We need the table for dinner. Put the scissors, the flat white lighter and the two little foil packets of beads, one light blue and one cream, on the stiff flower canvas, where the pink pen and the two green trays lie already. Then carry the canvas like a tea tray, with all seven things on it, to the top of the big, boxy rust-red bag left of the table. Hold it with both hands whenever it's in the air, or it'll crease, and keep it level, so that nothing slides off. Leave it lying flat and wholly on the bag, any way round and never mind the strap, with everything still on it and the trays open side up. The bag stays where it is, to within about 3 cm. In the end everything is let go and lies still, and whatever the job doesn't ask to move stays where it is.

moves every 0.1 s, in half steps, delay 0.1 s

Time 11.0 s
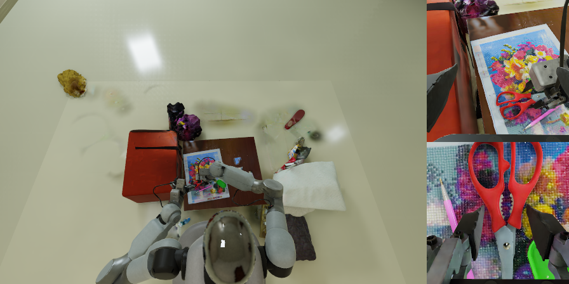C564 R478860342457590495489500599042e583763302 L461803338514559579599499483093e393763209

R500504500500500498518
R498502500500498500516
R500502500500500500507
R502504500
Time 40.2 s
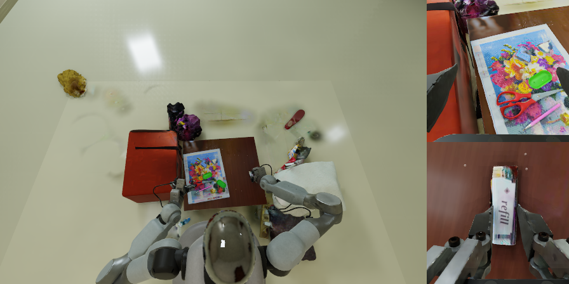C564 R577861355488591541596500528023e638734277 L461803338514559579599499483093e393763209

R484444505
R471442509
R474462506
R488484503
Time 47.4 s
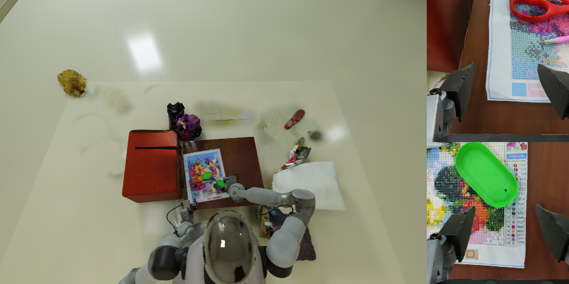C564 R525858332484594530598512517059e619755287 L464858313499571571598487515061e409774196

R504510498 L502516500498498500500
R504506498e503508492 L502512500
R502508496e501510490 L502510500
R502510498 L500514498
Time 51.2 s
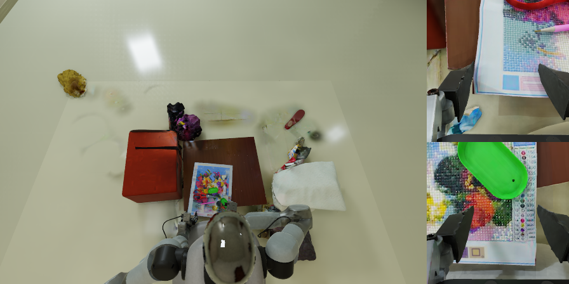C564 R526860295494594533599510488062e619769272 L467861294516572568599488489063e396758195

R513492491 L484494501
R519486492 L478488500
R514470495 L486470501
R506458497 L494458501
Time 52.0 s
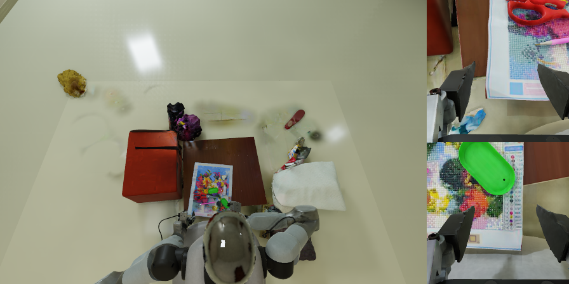C564 R529854293492594532599512490060e625764270 L464855294518571568598486488061e390751197

R502498498500500504469 L498502498500498496470
R504498496501500510469 L495502494501498490470
R509502491502500520477 L491502491502496480477
R511502487503498528493 L487504485501494472492
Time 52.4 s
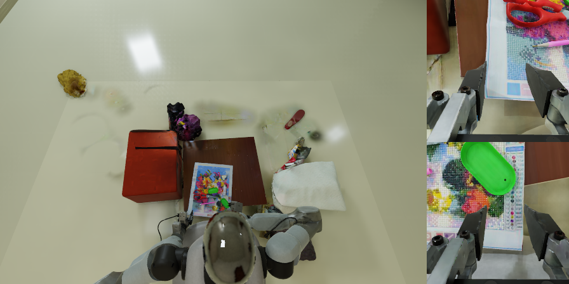C564 R529854293486593533598518490034e629761267 L464854294522569569597480489035e390750197

R518504480501498532500 L484506483501494470500
R518504480501498534500 L484508481501494468500
R522506480501498534500 L482508482501492466500
R524508480499498534500 L480508482501492466500
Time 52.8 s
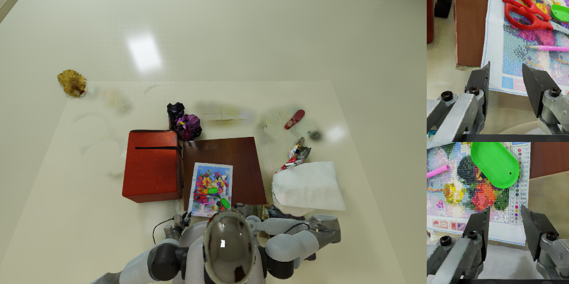C564 R530853291462586534590543493030e640750256 L464854291535561571590456493031e387745197

R526510480499500534500 L480508482501494466500
R527512484501500532500 L480510484501494468500
R526514482501498532500 L480510484501492468500
R526514482501498534500 L482508482501492466500
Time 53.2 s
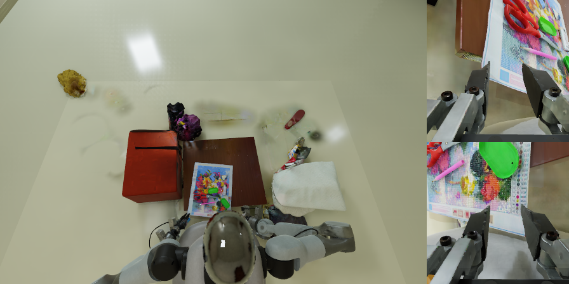C564 R532852288439572534575566495030e646741248 L462854288547549573575434496031e388744195

R528516481501498532500 L480510482501492466500
R526516482501498532500 L480510484501492466500
R525514484501498532500 L481508488503492466500
R522516482499498532500 L481510488503492466500
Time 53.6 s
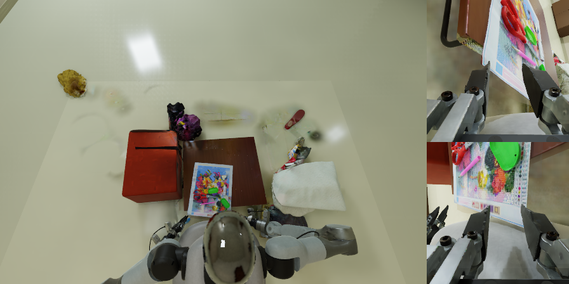C564 R535852285422552534554584497030e647742246 L460854284554534577554416499031e392749192

R521518484499498534500e483548489 L483514489501492466500
R519522486501498534500e475560492 L487518491501492466500
R516528495503498532500 L491520495501492466500
R512532497501498532500 L494524497501492466500
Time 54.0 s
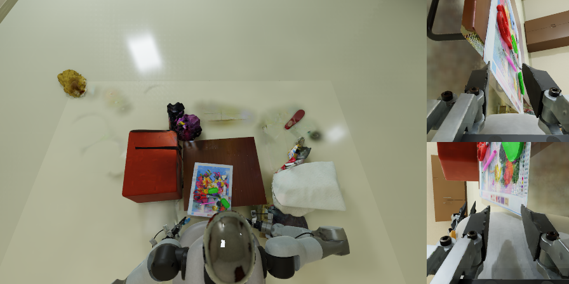C564 R537853282410528532530595499030e642751245 L458855283557517580530405499031e399758190

R508532501501498532500 L494526501501492466500
R508534499501498530500 L496528500501492468500
R494534505502500522500 L503530510500494476500
R485536507501500514500 L510530519498496482500
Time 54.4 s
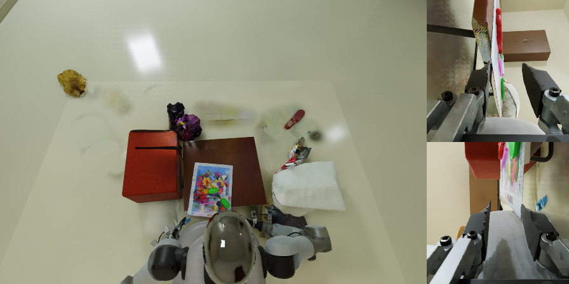C564 R537857282405505531505600500030e632767247 L458859283556502583506400499031e408770192

R477522508501500508500 L512518527501498492500
R477514510 L512510525
R480506506e493508489 L514506519
R482504506e497506486 L514502517
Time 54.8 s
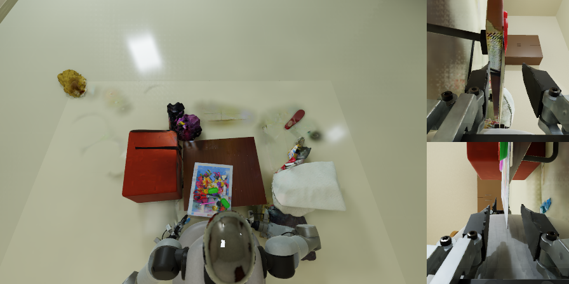C564 R533860284405500531500600501030e625774248 L460862288554499584500400499031e413776196

R484502503 L513502515
R488502501 L509500511
R488500499 L511500509
R486500501 L511500511e512506495
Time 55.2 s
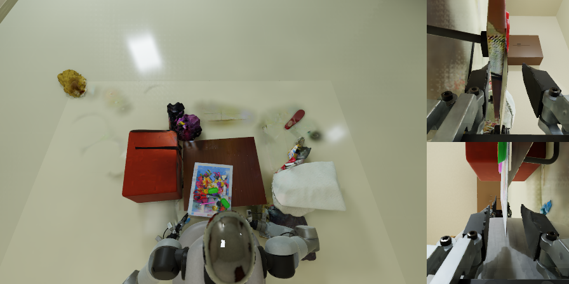C564 R530861285405500532500600501030e624776246 L461862290554499584500400499031e413777196

R484500501 L513498515
R488498501 L505496512
R494498501 L504500502
hold
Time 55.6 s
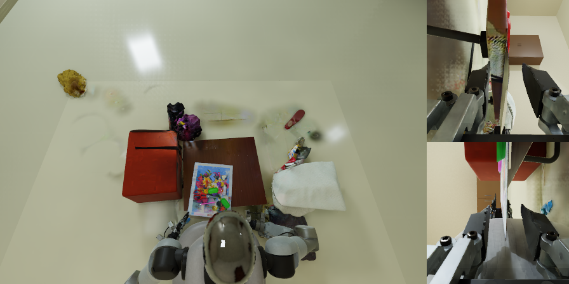C564 R528861285405500531500600500030e623776247 L463862292554499584500400499031e415778196

hold
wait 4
R500500500500500500470 L500498502500500498470
R500500500500500500470 L500498502500500498470
R500502500500500500479 L498500502500500500479
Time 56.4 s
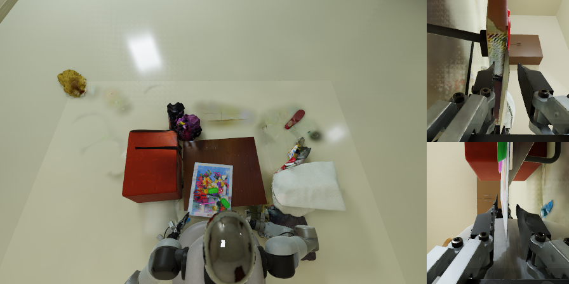C564 R528861285405500531500600501011e623776247 L464862292555499584500400499013e415778196

hold
hold
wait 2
R500488500 L498490500
R500478500 L498480500
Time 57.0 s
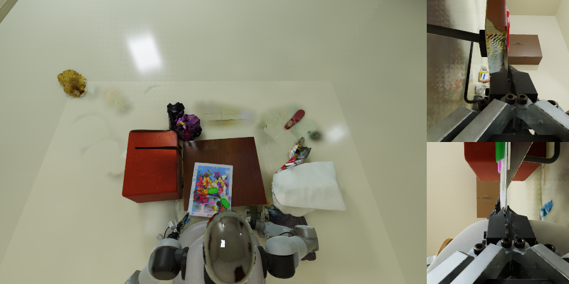C564 R528861285405500531501600501002e624776247 L464862292555499584500400499002e414777196

R500456498 L498458500
R498442500 L498442500
R498442500 L498442502
R498450502 L498452502
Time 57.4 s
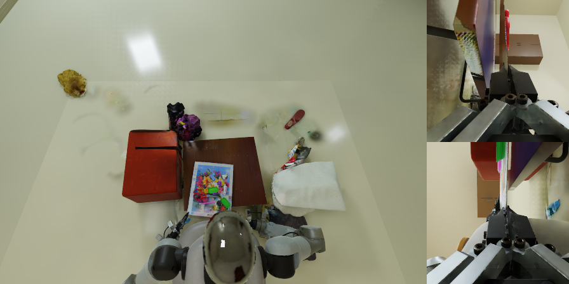C564 R528853285405501531501600500002e629770246 L464854292555499584500400499002e410772192

R498470502 L498472502
R498486502 L498488502
R498496500 L498496500
hold
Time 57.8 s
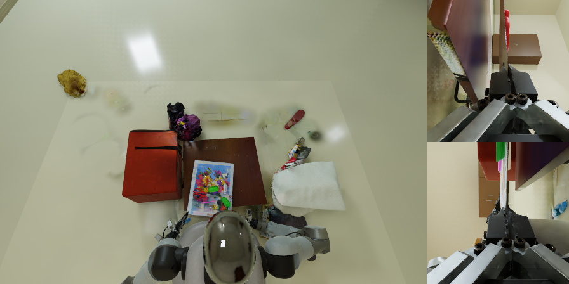C564 R528849285405501531501600501002e632767246 L464850292555499584500400499002e408769191

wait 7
R500490500 L500492500
R500482500 L500484500
R500466500 L500468500
R500454502 L500454502
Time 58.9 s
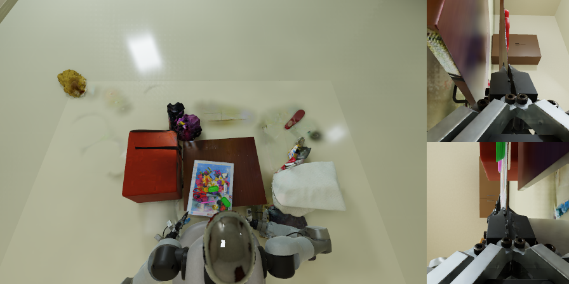C564 R528846285405500531501600500002e634765245 L463847292555499584500400499002e406766189

R500432502 L500434502
R498418502 L500420502
R492410505 L494412505
R487410509 L489410507
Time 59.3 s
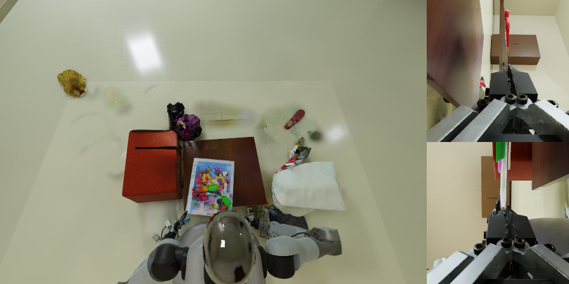C564 R528833285405501531501600500002e640756244 L463834292555499584500400499002e400756186

R475420516500498500498 L477422512500498500499
R466434521 L467434515e473446494
R450452527502496500498e500500498 L451452518502496500499e480458498
R441468531502494500498e492518503 L442468521
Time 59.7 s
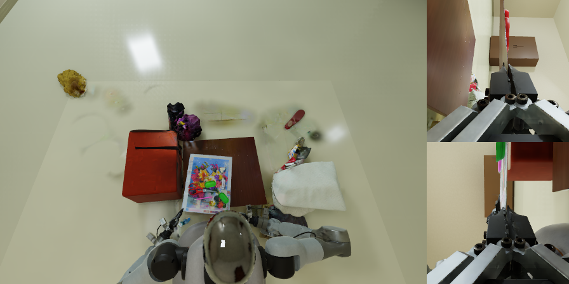C564 R522819288405501530501600500002e644748244 L457820294553499585500400499002e394744186

R460484522 L461484514
R460494520 L459494514500498500499
R446500525500496500498 L445500515498496500499
R444498529 L443498517
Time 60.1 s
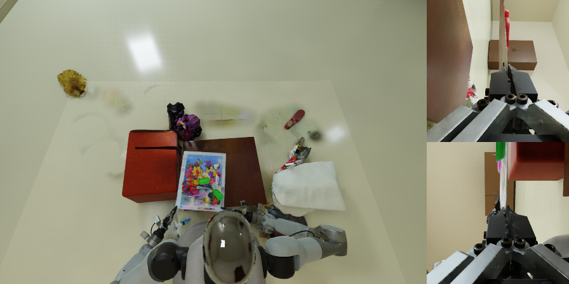C564 R512816293404501528501600500002e642752245 L448817297551499586499400499002e391740187

R445498531500496500498 L445500517500496500499
R441502531500494498498 L441504517500496500499e496500504
R445498531 L445500517
R447500531500496500498 L445500519500496502499
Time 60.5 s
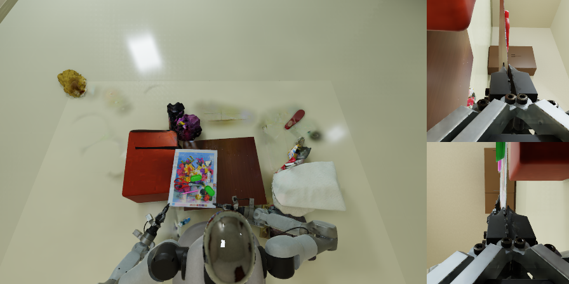C564 R500815298403501525501600500002e637759250 L436816301549499587499400499002e389739189

R441502533 L440500522
R445500531502496500498 L445498519500496500499
R445500531 L445500519
R441502535502496500498e460540520 L440500522500496500499
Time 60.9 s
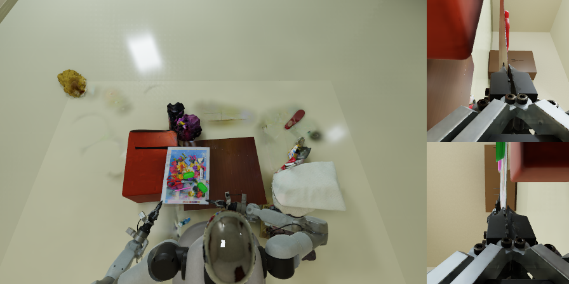C564 R489815304403500523501600500002e631766255 L424816305546499589500400499002e387738191

R445500533e459538516 L446500521
R447500533500496500498 L445500519500498500499
R441502533 L440502520500496500499e501510508
R445498533502496498498 L443498519e501512506
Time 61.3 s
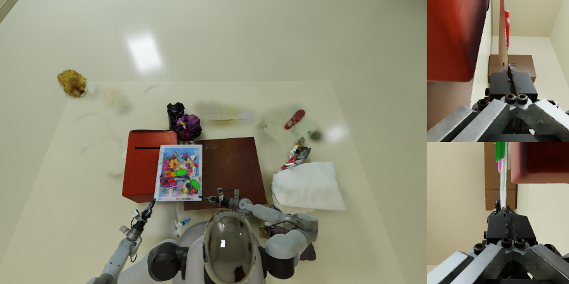C564 R477815309402500520500600500002e623772260 L413816309544499590499400499002e386738194

R445500533 L443500519500496502499
R441502535502496500498 L440500522
R445502533 L444500521500496500499
R445502535500496498498 L443500519
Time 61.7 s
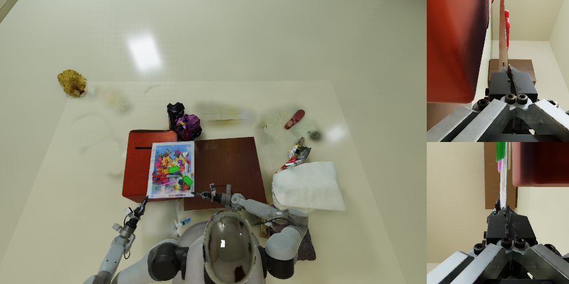C564 R466815315402500517500600501002e613777266 L401816313542499591500400499002e385740196

R439502536500494498498 L440502520500496500499
R445500535e445522519 L443498519
R447506533e443524515 L443502519500496502499e489504531
R441510533500498498498 L440508522e489508535
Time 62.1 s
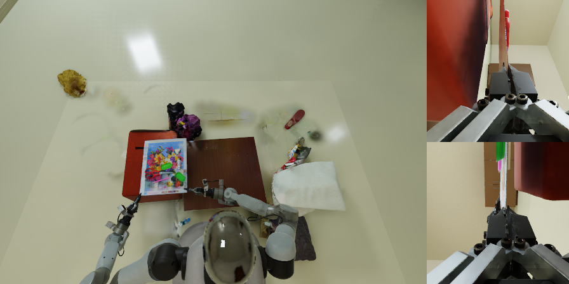C564 R454814321401500514500600501002e603781272 L390815317539499592500400499002e384742200

R445508533 L443506519
R445512533500498498498 L443510519500498500499
R445520531 L443516519
R452518528500498498498 L451514516e497520534
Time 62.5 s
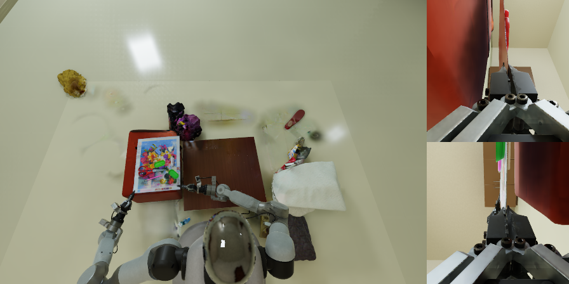C564 R442815326401500513500600500002e592783276 L378816321538499593500400499002e383745206

R462520524 L459516514500498500499e497516534
R470522521 L467518511
R473520516 L471516509
R481518514 L478514506
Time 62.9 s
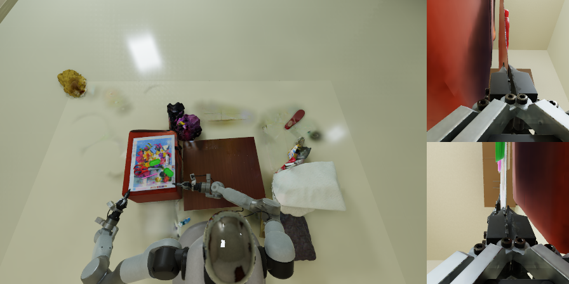C564 R434818330401500512500600500002e582784280 L370819324537499593500400498002e383750212

R487516513 L482512506
R489516511 L486514503e498506520
R491516511 L486512503e498502520
R491516511e484490518 L488512503
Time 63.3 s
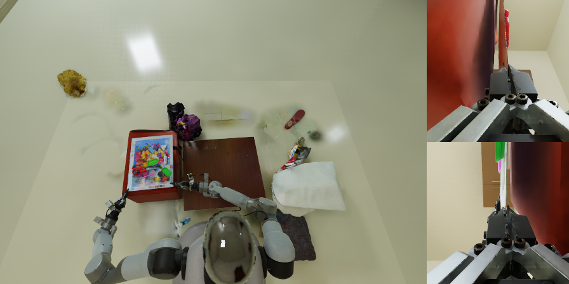C564 R431820331401500512500600500002e578784281 L367821325537498593500400498002e384753216

R495514510e486488519 L490508503
R497516508 L494512503
R499516508 L496512502498498500499
R501512508 L496508500e499500506
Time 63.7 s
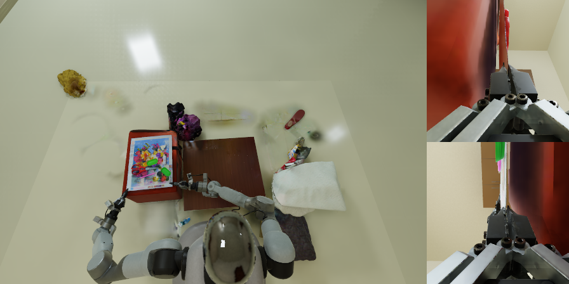C564 R430822332401500512500600500002e575783283 L365823326537499593500400499002e385755219

R503508506
R503506506
R503506506
R503504506
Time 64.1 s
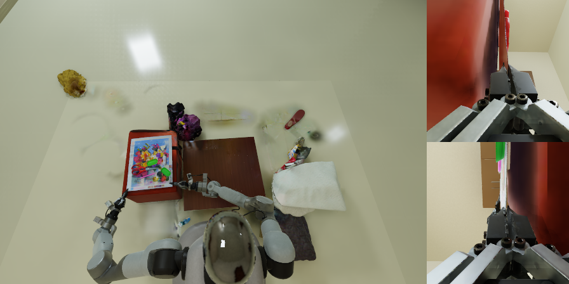C564 R429823332401500512500600500002e574783283 L365824326536499593500400499002e385754219

R503504506
R503504506
R503504506
R503504506
R502504504
R502504504
R502504504
R502504504
R502504504
R504504504
R502504504498500500498 L500502500498500500499
R502504504496500498498 L500502500496500498499
R502504502
R504504502
R504502502497500490514 L502498498490500503514
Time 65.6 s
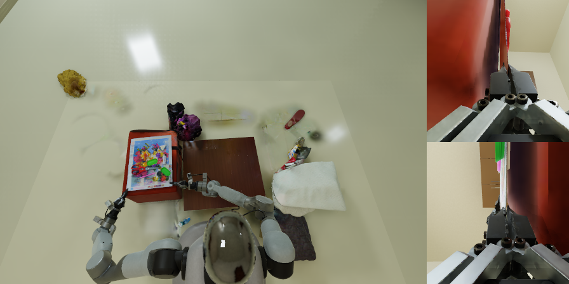C564 R429823333401501511501600499002e575783284 L365824326536501593500400501002e383752219

R504498502496500480512 L502494500481500508513
R500488500497500472520 L506488503473502510521
R493488491495498464514 L519492506467504511515e452366528
R493490487495496462515 L522498502463504511514e459356556
